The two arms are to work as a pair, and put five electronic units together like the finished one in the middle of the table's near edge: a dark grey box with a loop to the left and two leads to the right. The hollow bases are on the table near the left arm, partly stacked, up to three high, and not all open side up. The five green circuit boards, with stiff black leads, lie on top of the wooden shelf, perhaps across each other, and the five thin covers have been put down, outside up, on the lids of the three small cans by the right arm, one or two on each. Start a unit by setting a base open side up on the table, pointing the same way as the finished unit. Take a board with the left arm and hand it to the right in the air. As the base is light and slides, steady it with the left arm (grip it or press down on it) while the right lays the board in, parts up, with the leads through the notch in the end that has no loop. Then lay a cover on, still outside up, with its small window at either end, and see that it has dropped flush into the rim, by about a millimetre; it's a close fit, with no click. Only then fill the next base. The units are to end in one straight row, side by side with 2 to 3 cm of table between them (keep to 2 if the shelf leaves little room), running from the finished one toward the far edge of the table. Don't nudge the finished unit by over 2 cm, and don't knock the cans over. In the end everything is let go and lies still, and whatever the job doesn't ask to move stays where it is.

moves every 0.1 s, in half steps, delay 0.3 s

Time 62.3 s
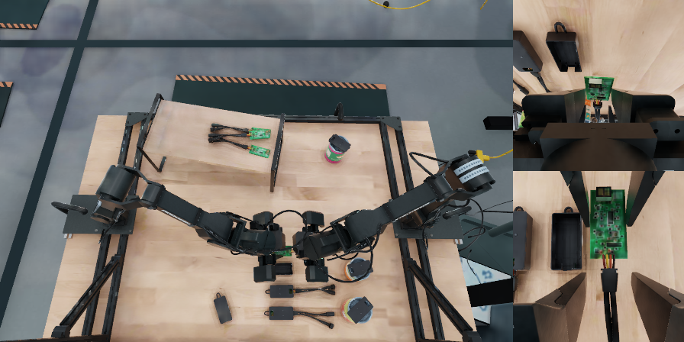C565 R536738298451587501499499600027 L524738299566575502496501600030

R500500500500500500489
R502502500500500500489
hold
hold
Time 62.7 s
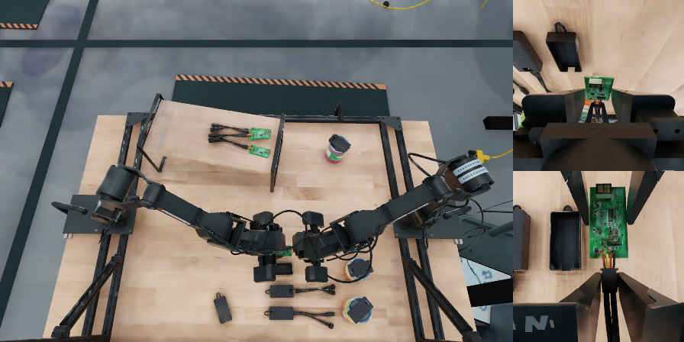C565 R536739298451587501499499600012 L524738299566575502496500600030

hold
hold
hold
hold
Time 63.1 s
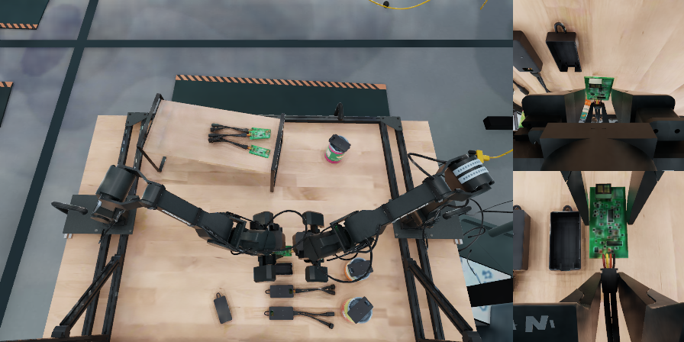C565 R536739298451587501499499600012 L524738299566575502496500600029

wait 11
L500500502498500500521
L500500500500500500521
L500500500500500500518
hold
hold
hold
hold
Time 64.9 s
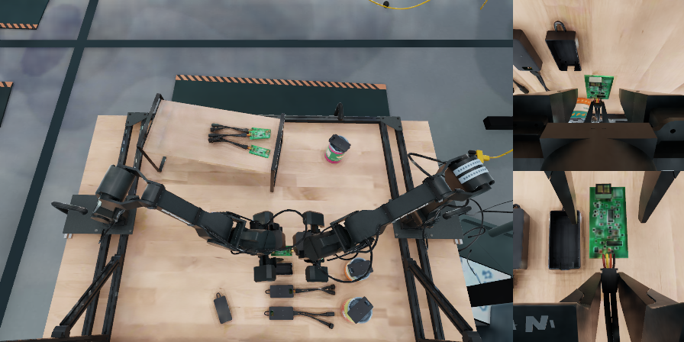C565 R536739298451587501499498600012 L524738299567575502496501600049

L472500498
L446498497
L425510476
L420522458498498496500
L455540447500498494500
L493548446500498492500
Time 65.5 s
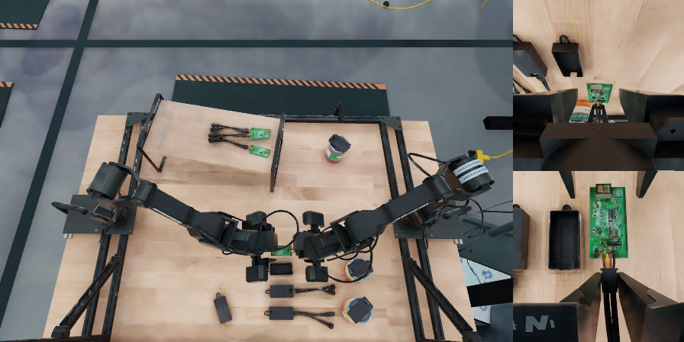C565 R536739298451587501499498600012 L519738298566575502497500600049

L526544465500498494500
L537540484
L536532498
L532524500
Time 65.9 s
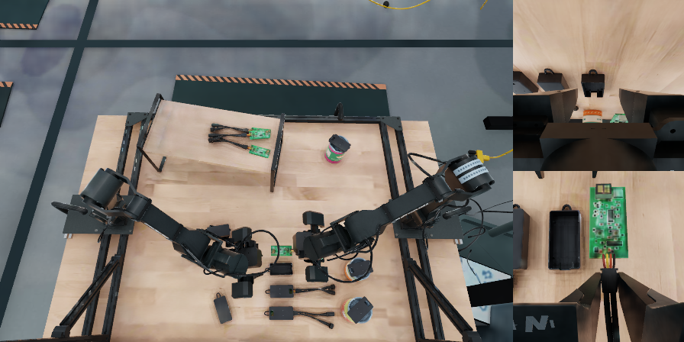C565 R536739298451587501499498600012 L510744289569572503495500600049

L518512499498500498460
L508504500498500500460
L500502500500500500464
L500500500500500500466
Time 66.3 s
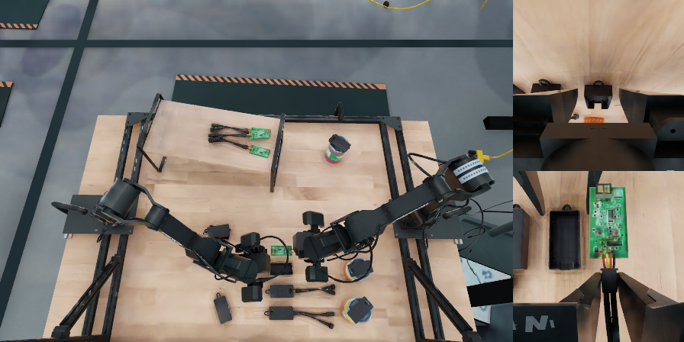C565 R536739298451587501499498600012 L517752287570572503494501600043

L500500500500500500466
L500500500500500500466
L500498498
L498498498
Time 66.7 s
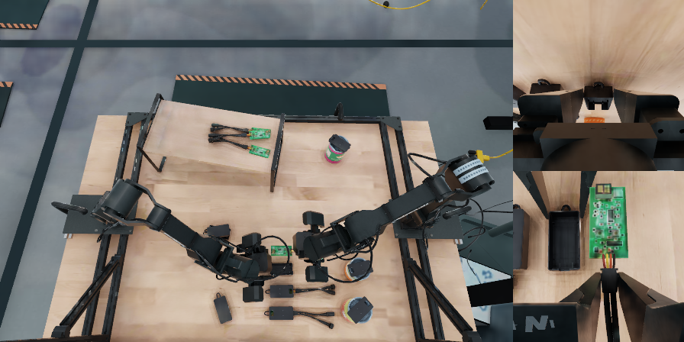C565 R536739298451587501499498600012 L518752287570571503495501600035

L500498498
L502500498500502500490
hold
hold
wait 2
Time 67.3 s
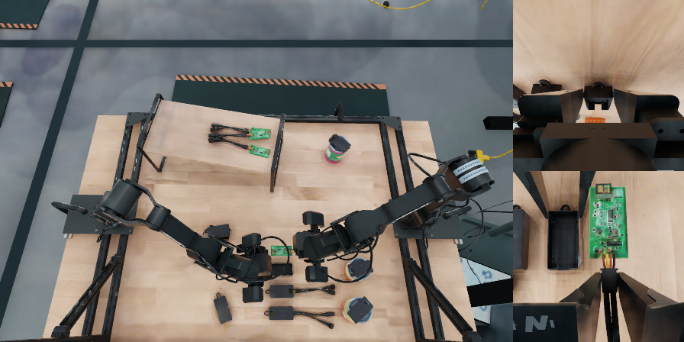C565 R536739298451587501499498600012 L517752287570572503495501600035

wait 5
R499512480
R500522458500498500490
R503526448
R503528448498496500490
R500526464
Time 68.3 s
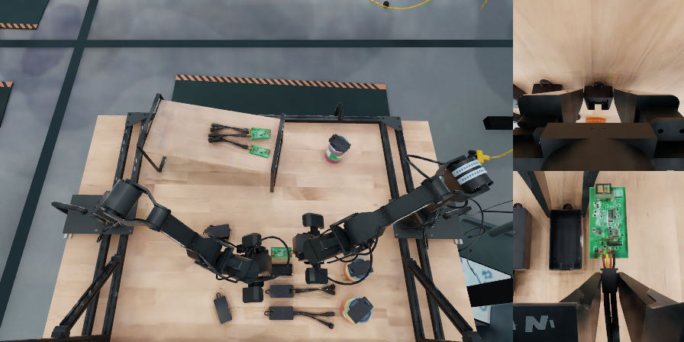C565 R536740296451587501499498600012 L517752287570572502495501600035

R499524480
R500522496
R504524498
R502516500
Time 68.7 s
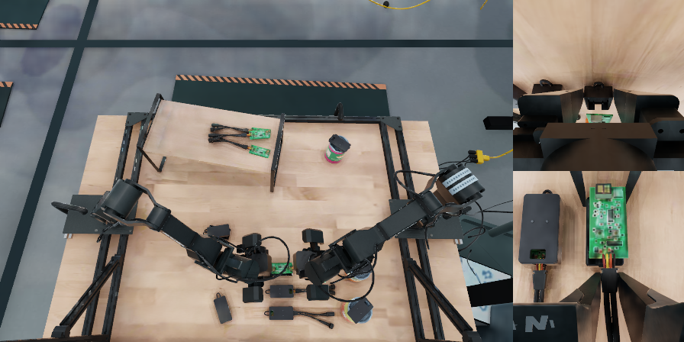C565 R536745287451587499497499600012 L517752287570572502496501600035

R500506500
hold
hold
hold
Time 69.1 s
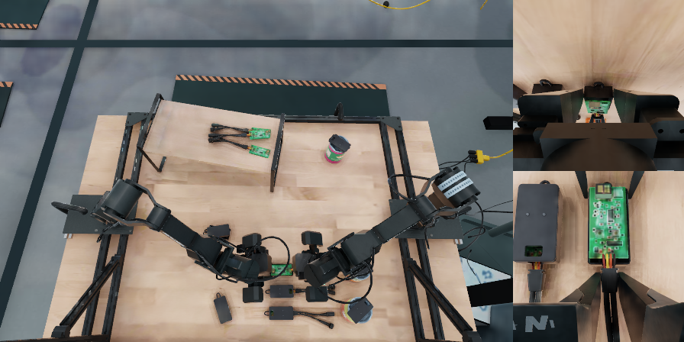C565 R536749287451587499497499600012 L518752287570572502496501600035

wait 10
R502502502
R502502504
R504506500
R504510502
R502510500
R502514500
R502510500
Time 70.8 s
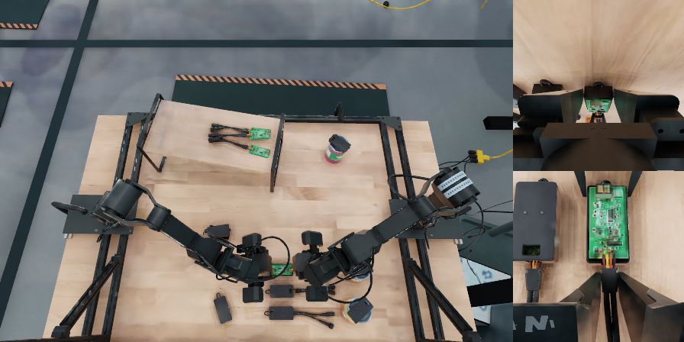C565 R537749287451587499497499600012 L518752287570572502496501600035

R502512502
R502510500
R500510500
R502508500
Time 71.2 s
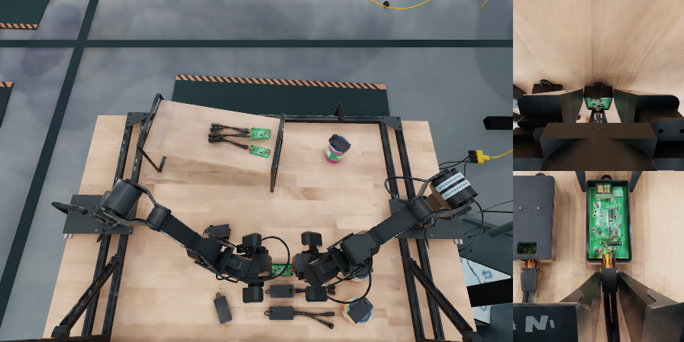C565 R537751287451587499497499600012 L518752287570572502496501600035

R500500500
R500500500
hold
R502504502
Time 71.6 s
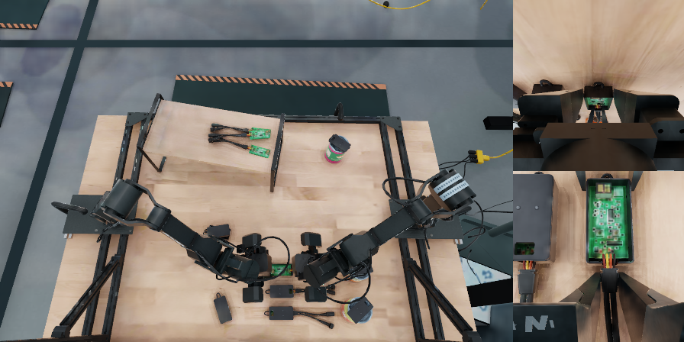C565 R536752287450587499497499600012 L517752287570572502496501600035

R502504500
R504504500500500500517
R502502502500500500517
R502502500500500500514
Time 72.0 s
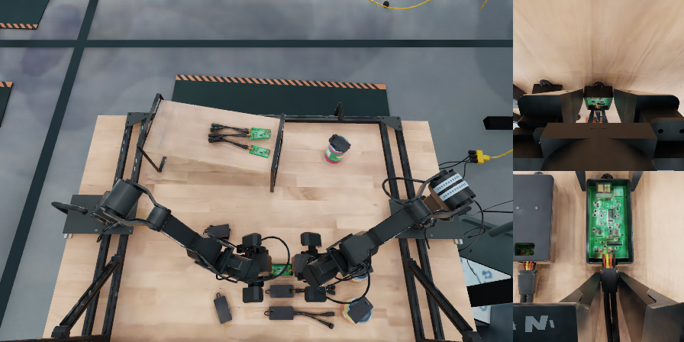C565 R536752287450587499497499600012 L517752287570572502496501600035

hold
hold
hold
hold
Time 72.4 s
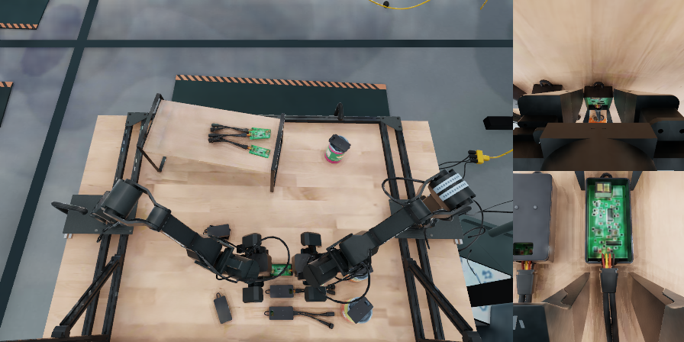C565 R536752287450587499497499600027 L517752287570572502496501600035

R508474500 L500498500500500500515
R516446501 L500500502500500500515
R542418498500496492518 L486476499502502500514
R568408500501492484518 L472454500504504500500
R592406499501490478511 L458456504528528507508
R602412499501490476500 L449466509549552515507
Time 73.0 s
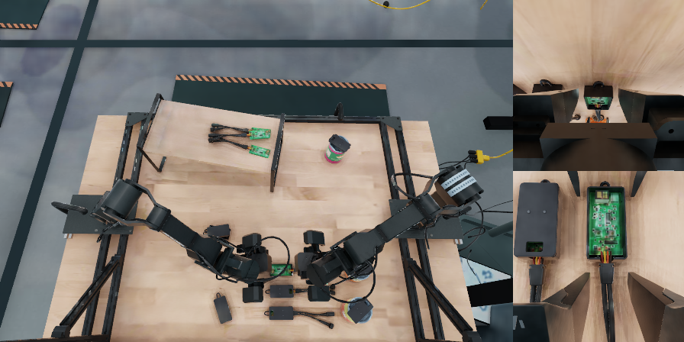C565 R538748287450587499497499600027 L517752287570572502496501600047

R610424498503488474500 L449482511561568519505
R616436498504486472500 L455492512561570519500
R608456500503488474500 L457496512559572519500
R596470499501490478500 L457494514557572519500
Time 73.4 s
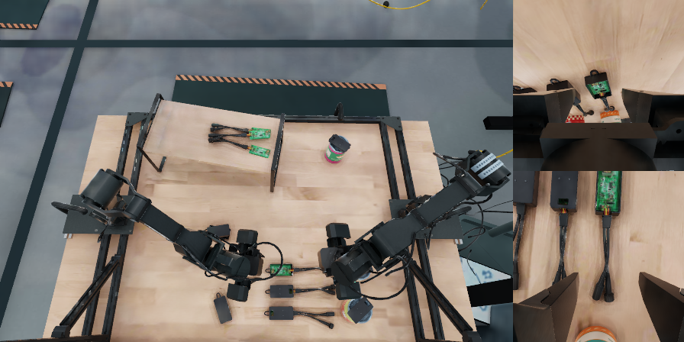C565 R553729287462593498491499600044 L510744288567574502514484598055

R570484500501492484500 L455494512553576519500
R548488499501494488500 L455494514551576519500
R524494499500498494500 L457492512549578519500
R508498498 L457494514547580521500
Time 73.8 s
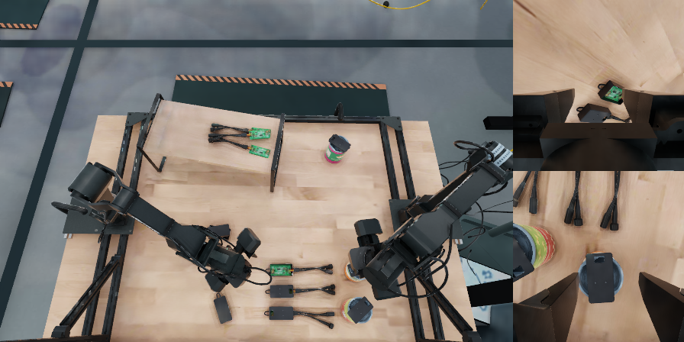C565 R576718287480598498482499598044 L501742290556583503566454559056

L455494514545582520500
L455494512541584520500
L455494512539584520500
L457494514537586520500
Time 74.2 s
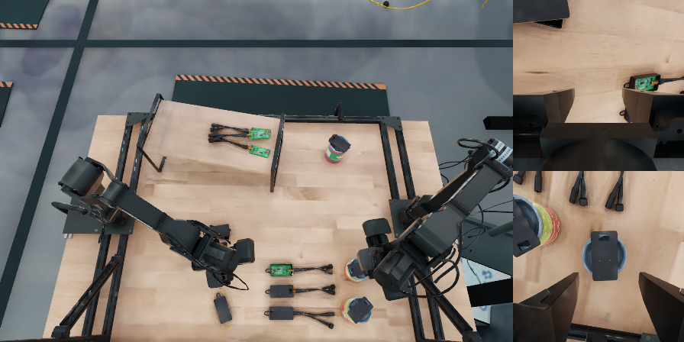C565 R581717286484599498481499598044 L492740293546589503589454499056

L457494512533584520500
L457492510531586520500
L459494512525578519500
L463494510521570517500
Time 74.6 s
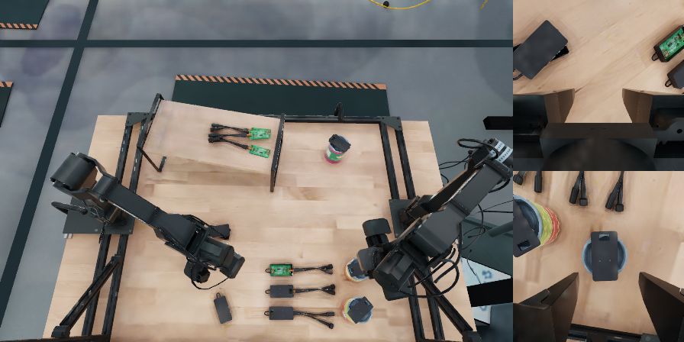C565 R581717286484599498481499598044 L483739295534594503575475439056

L472494508515558513500
L476494505511550511500
L486498503506528506500
L496500502502508502500
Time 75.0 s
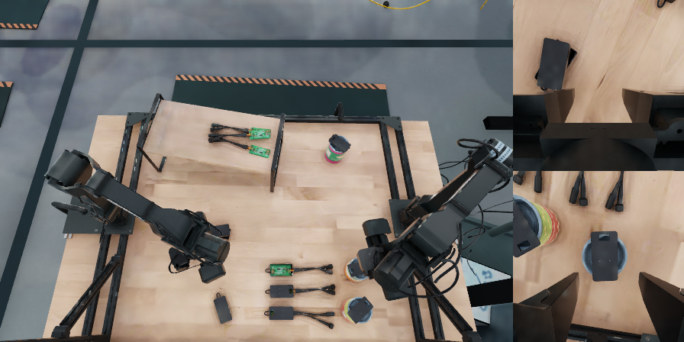C565 R581717286484599498481499598044 L476737297524597503535494407056

hold
hold
hold
R502528502500498500500 L501506520
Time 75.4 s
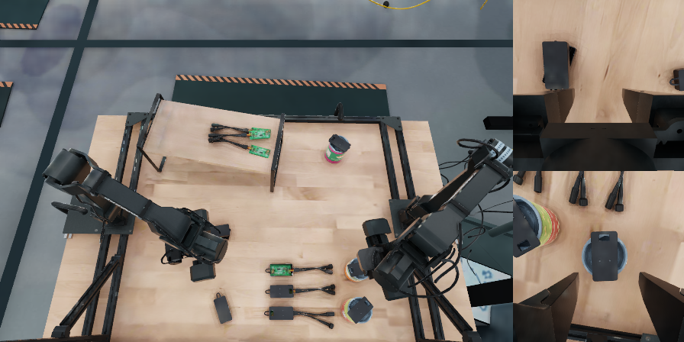C565 R581717286484599498481499598044 L473737298521598503519499402056

R504558502 L500514540
R504576502500496500500 L499524560
R504578500 L496528568502502500500
R504560500 L499532556
